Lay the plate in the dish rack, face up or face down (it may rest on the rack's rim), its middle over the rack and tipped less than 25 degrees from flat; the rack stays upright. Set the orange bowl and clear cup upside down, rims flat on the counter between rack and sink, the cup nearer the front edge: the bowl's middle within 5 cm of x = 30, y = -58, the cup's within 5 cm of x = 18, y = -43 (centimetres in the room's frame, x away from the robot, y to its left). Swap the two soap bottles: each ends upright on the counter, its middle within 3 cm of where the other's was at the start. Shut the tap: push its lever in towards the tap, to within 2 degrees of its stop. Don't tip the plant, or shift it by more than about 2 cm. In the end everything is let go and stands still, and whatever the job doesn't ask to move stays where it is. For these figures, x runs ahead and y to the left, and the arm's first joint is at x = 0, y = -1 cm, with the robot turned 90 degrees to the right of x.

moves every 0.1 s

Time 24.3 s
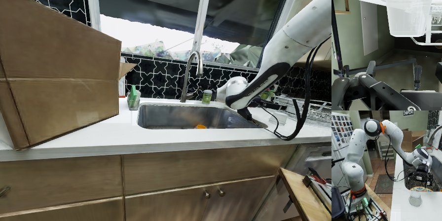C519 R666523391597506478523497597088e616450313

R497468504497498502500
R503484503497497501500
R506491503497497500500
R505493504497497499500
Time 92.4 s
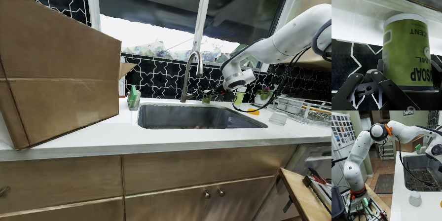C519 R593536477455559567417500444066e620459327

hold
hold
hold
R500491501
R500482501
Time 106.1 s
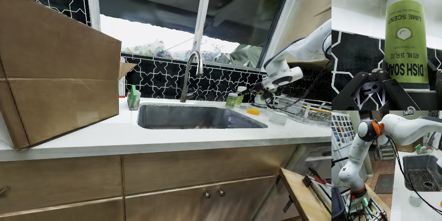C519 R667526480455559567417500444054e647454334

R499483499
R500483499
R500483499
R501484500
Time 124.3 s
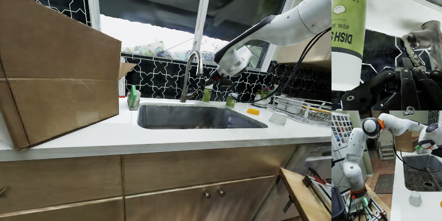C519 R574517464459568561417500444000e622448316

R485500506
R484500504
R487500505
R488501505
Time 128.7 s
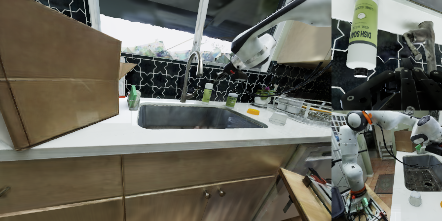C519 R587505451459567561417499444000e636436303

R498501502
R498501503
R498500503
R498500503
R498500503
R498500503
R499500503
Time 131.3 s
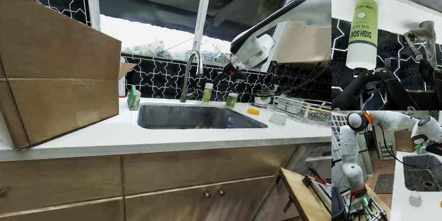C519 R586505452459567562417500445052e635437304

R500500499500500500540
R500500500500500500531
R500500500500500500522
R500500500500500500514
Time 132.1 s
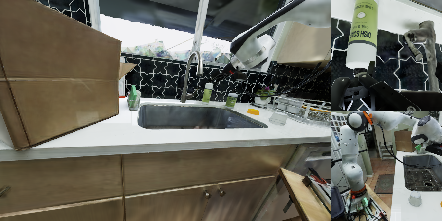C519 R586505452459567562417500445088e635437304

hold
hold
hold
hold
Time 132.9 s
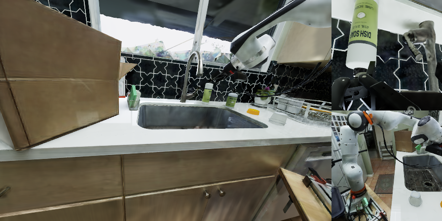C519 R586505452459567562417500445088e635437304

done
